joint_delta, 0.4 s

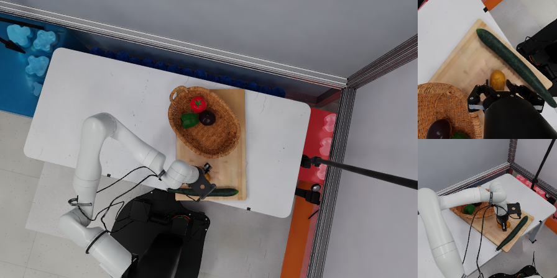R joints -148 -78 349 -100 -71 -73 -14, 450 -161 44, 11 -20 -97, -98 15 -14, 67. Camera 505 -156 1343, 8 6 -99, 62 -79 0

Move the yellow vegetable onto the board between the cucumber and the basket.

R505501503501506496498506
